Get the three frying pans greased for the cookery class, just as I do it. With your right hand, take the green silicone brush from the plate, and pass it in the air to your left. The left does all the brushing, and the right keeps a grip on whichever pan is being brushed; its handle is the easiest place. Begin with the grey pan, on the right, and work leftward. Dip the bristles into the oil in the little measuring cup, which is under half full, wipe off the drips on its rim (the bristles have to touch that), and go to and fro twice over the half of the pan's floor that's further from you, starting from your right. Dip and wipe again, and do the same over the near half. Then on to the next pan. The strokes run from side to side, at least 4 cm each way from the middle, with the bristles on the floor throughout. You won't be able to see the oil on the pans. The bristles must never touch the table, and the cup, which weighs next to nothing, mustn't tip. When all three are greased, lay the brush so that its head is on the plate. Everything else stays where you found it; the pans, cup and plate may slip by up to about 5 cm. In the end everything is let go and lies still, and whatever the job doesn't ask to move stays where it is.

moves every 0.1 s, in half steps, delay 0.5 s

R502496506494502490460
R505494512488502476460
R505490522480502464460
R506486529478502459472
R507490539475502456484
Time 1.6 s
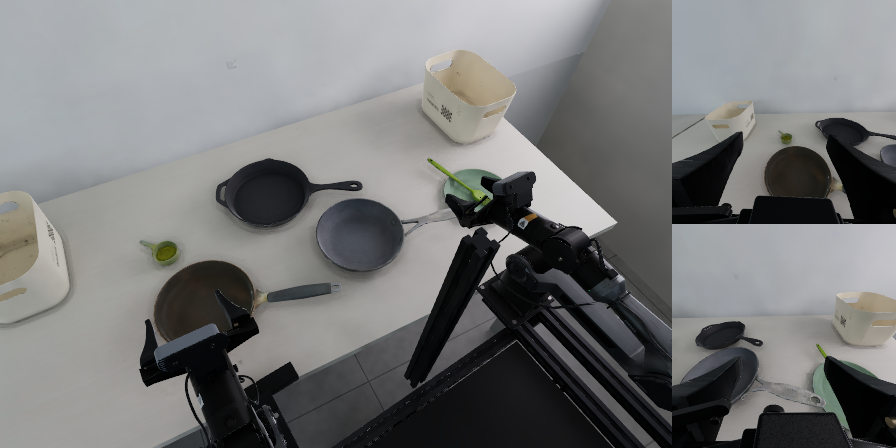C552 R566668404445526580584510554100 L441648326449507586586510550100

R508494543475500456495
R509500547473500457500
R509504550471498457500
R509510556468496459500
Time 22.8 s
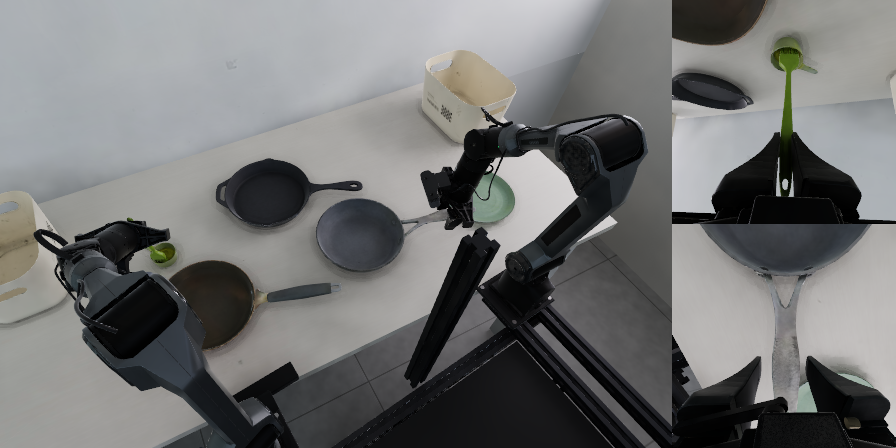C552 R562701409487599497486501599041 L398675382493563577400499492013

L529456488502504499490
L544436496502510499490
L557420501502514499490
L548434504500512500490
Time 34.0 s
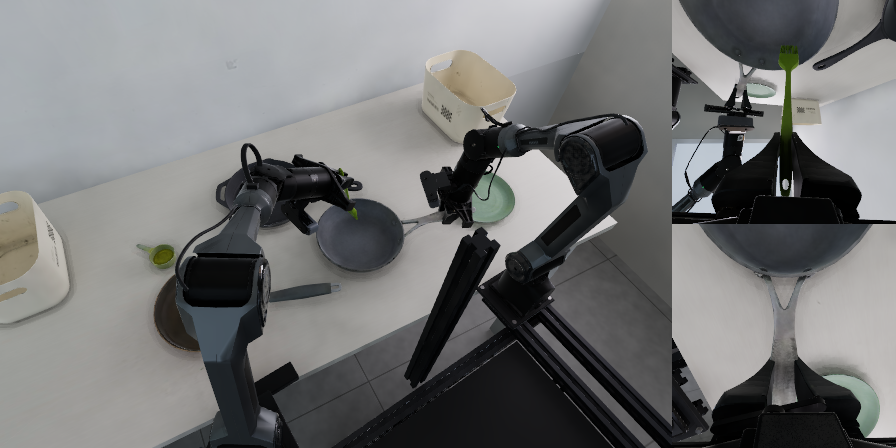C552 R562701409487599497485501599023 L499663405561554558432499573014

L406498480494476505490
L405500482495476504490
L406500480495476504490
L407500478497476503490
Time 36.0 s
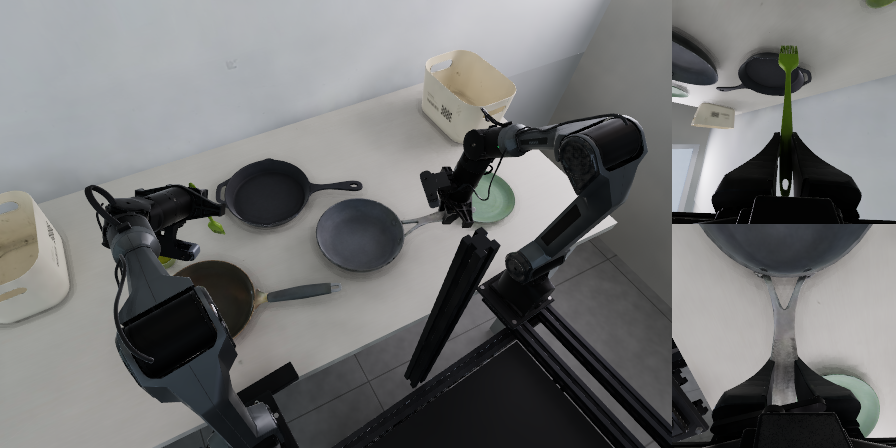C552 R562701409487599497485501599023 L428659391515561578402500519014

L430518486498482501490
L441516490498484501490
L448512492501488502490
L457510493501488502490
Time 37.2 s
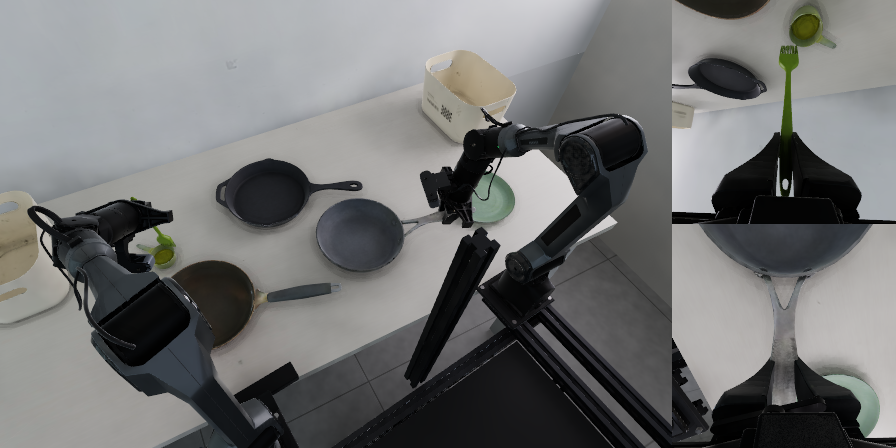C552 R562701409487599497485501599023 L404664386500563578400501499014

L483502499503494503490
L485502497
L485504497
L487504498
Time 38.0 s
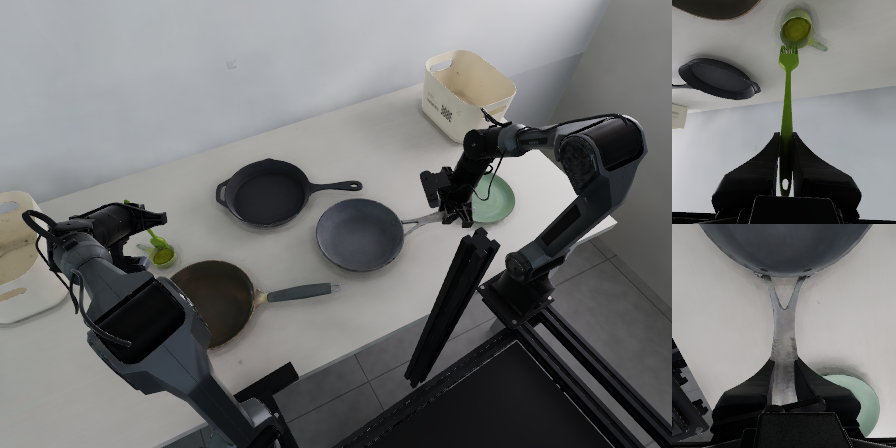C552 R562701409487599497485501599023 L400665386497562578400501496014

hold
hold
L499522498
L495544497
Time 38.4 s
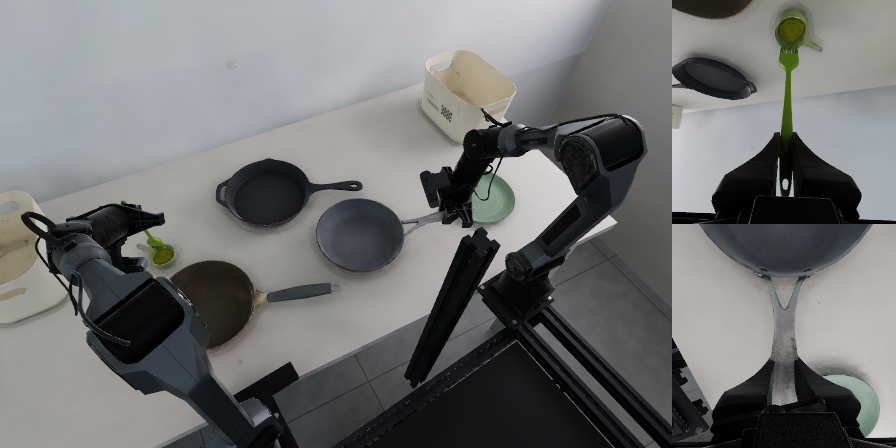C552 R562701409487599497485501599023 L399665386496562578400500495014

L495558497
L496558498
L497542500
L498528501
L498512501
L498504501
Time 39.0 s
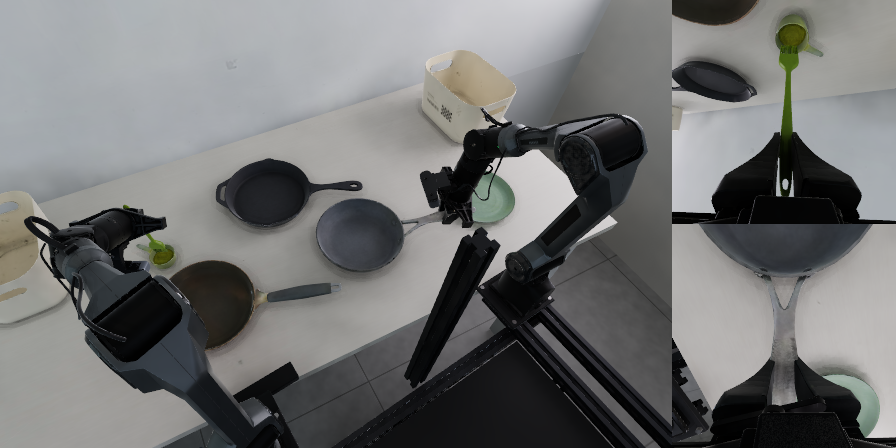C552 R562701409487599497485501599023 L399671385496563578400501495014

L502490490498498501490
L503480479
L502476469498496501490
L504472465500496500490
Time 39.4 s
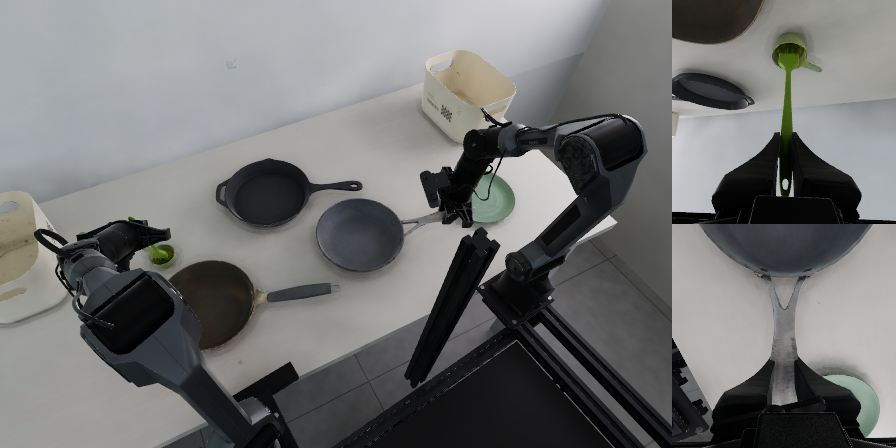C552 R562701409487599497485501599023 L398677385495562578400500494014

L506474471
L507478478
L510480481500500500490
L511480482
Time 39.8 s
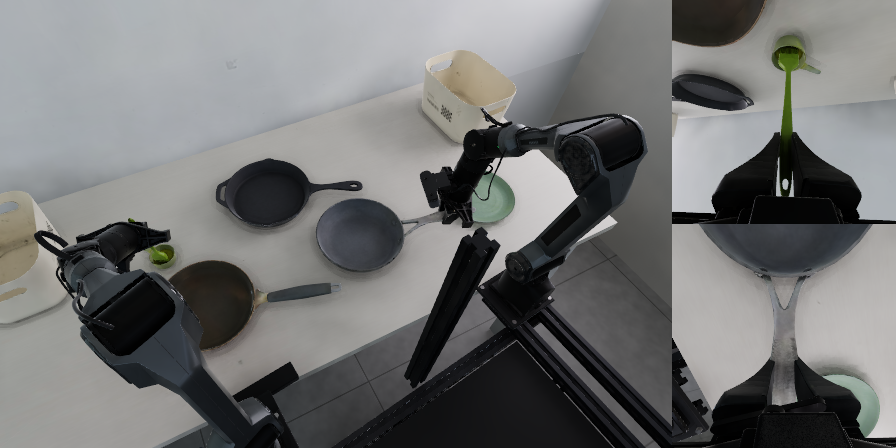C552 R562701409487599497485501599023 L398676382493563577400499492014

L511478482
L510476484502500499490
L539442490502508499490
L568410497502514499490
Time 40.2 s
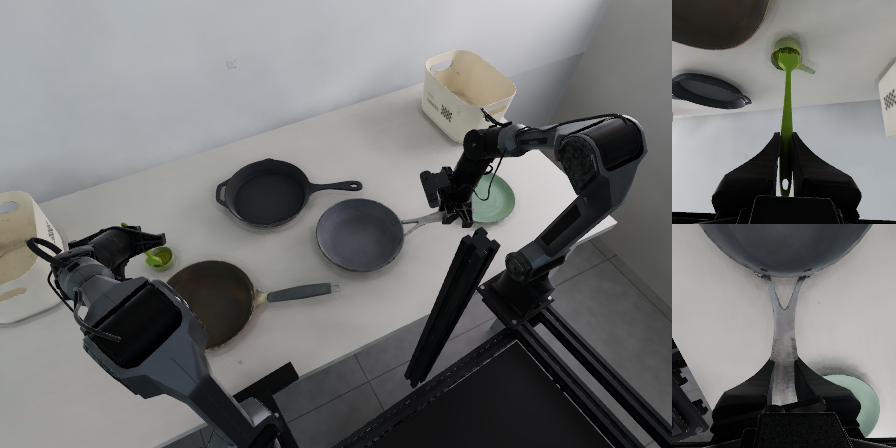C552 R562701409487599497485501599023 L397674379491563577401499489014

L590420507502522499490
L601446516502526499490
L601472522500526500490
L601486519499526498490
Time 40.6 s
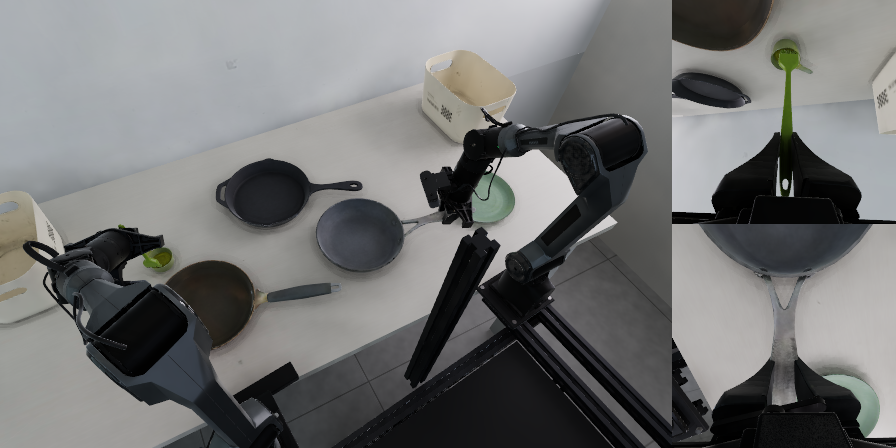C552 R562701409487599497485501599023 L399669376491563577401499488014

L601490516499528498490
L600492514500528500490
L602492515500528500490
L602492515500530500490
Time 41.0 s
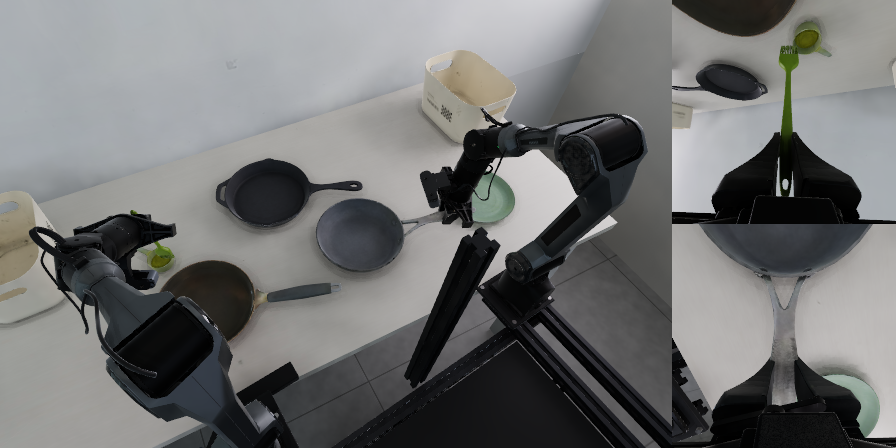C552 R562701409487599497485501599023 L411661378498562578400499498014

L601490516500528500490
L600490514500530500490
L601492513501530502490
L599492510501530502490
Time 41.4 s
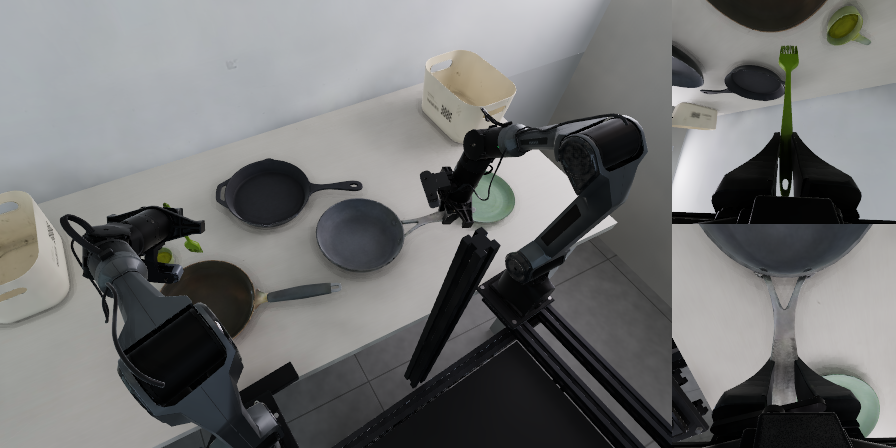C552 R562701409487599497485501599023 L426661381509563577401500511014

L600492512501530502490
L598490513503530500490
L597490511503530500490
L595492513503530500490
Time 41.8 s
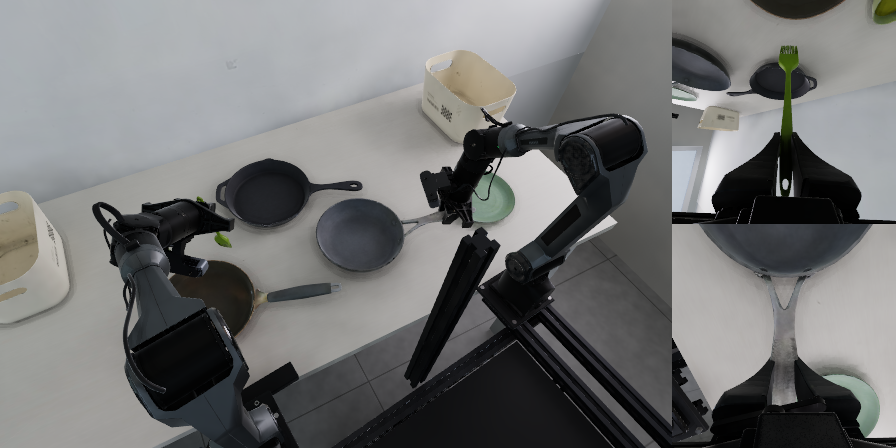C552 R562701409487599497485501599023 L441660385520563575403500526014

L597492514502528499490
L597492517502528499490
L597494517503528497490
L597496514505528496490
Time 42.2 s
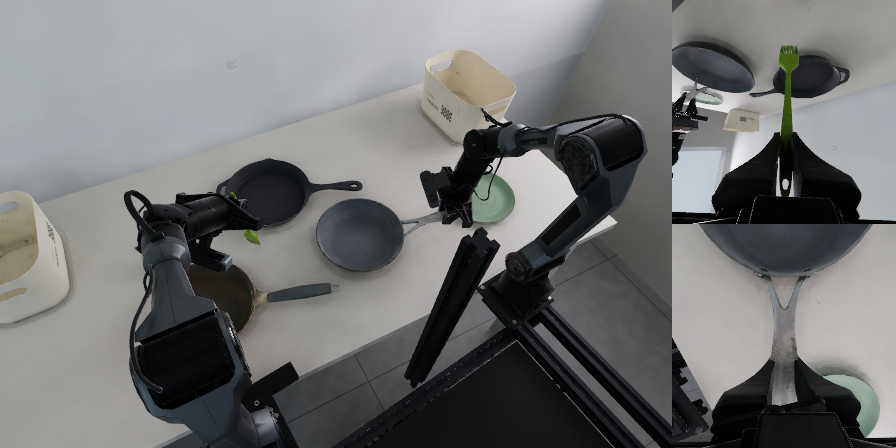C552 R562701409487599497485501599023 L457660387532562571409500542014

L595498513506528495490
L594502514509528495490
L592506515507528496490
L589508518507526496490
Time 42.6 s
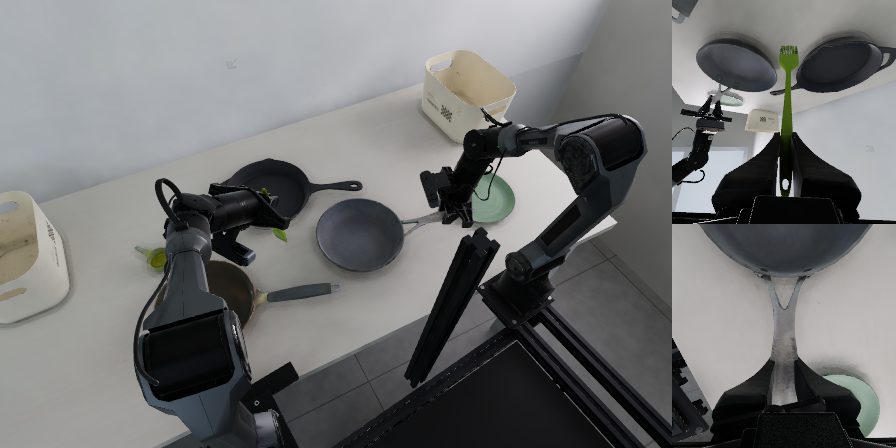C552 R562701409487599497485501599023 L471660389542562566415500553014

L589512518506524498490
L589514521506522498490
L586514521506522498490
L586514521506520498490
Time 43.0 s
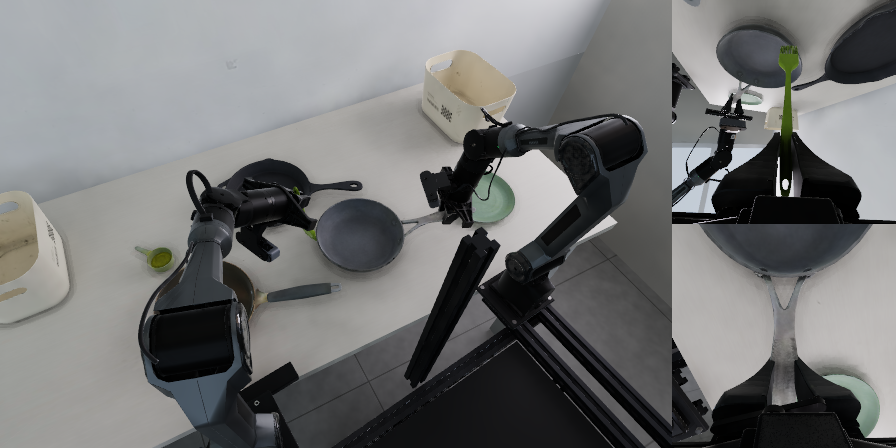C552 R562701409487599497485501599023 L486662391554559560425501566014

L582512519504518499490
L574510515504516499490
L561506513503514497490
L540500510504510499490
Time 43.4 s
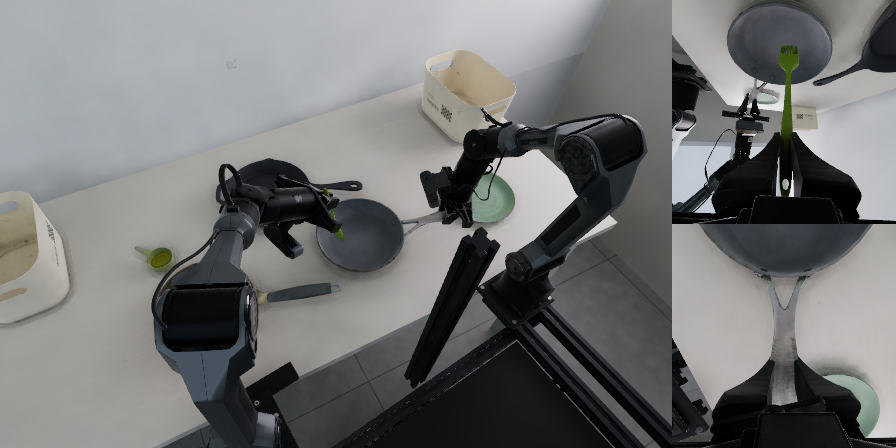C552 R562701409487599497485501599023 L500666393562557554434501575014

L533498508504508499490
L532498507504508499490
L532498507503506497490
L529498506503506497490
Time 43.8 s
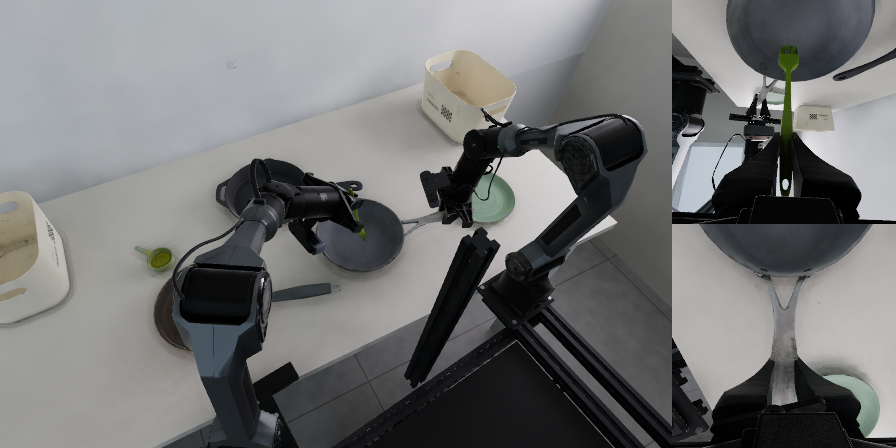C552 R562701409487599497485501599023 L511669396566557549440501580014

L526498506504506499490
L525496505504506499490
L525496505504506499490
L525496505504506499490
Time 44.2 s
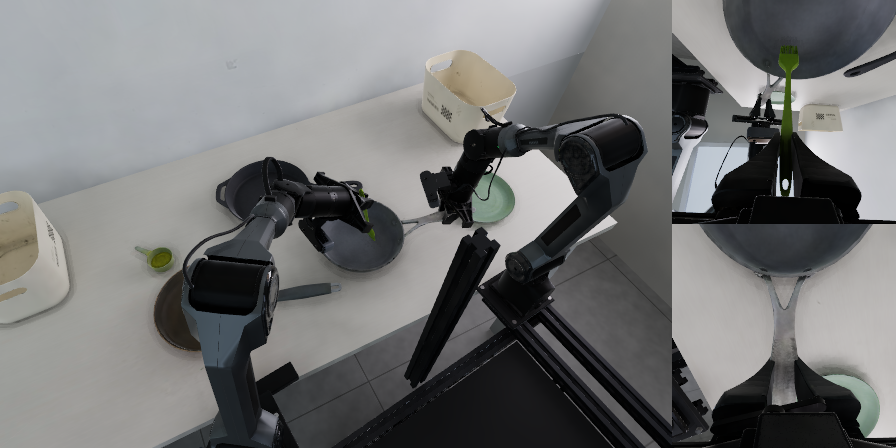C552 R562701409487599497485501599023 L515670397568556547443501582014

L520494504
L513492502
L510492502
L507490502
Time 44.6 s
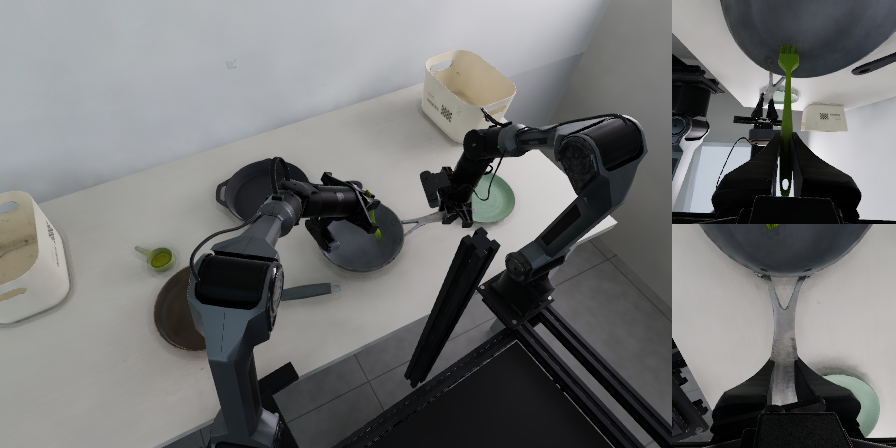C552 R562701409487599497485501599023 L518672397569555546445500583014

L507490502
L507492502
L507492502
L506496500
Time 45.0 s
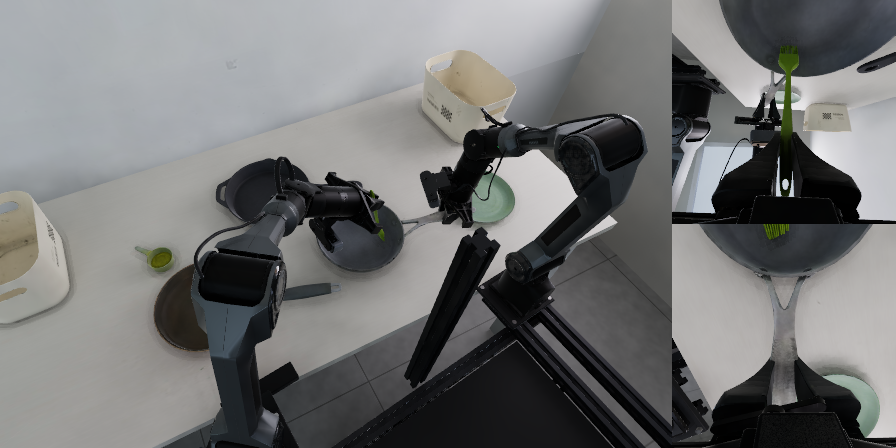C552 R562701409487599497485501599023 L520672398570555546446500584014

L504498499
hold
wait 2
L502524499
L503548500
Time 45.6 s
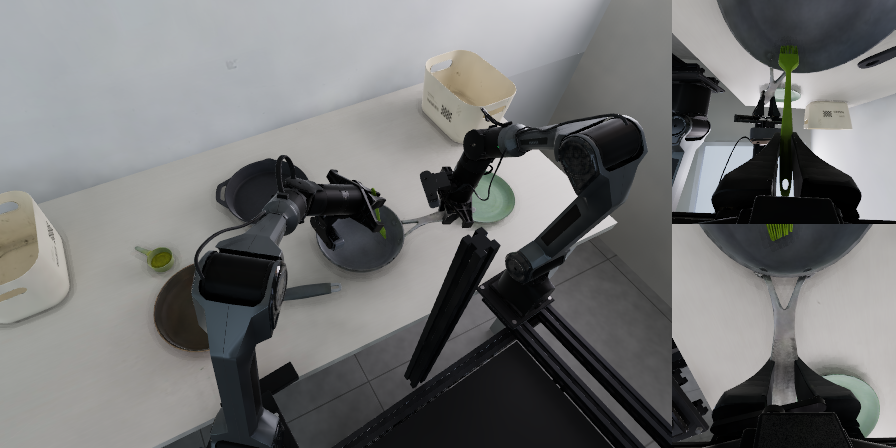C552 R562701409487599497485501599023 L521671398570554546446499584014

L503556500
L499554498
L472534482497494503490
L446522465494492502490
L442516460493490504490
L434508457495488504490
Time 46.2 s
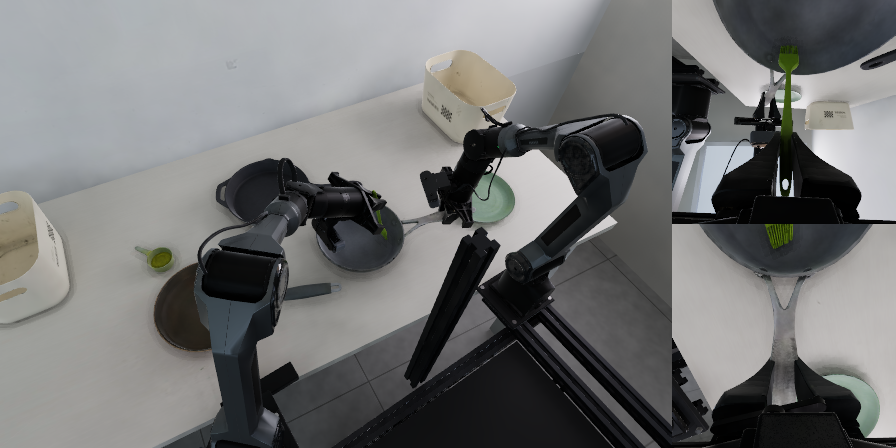C552 R562701409487599497485501599023 L522676398571554545447499585014

L431500454498488504490
L437496457500488503490
L431496457500486503490
L428496454498486501490
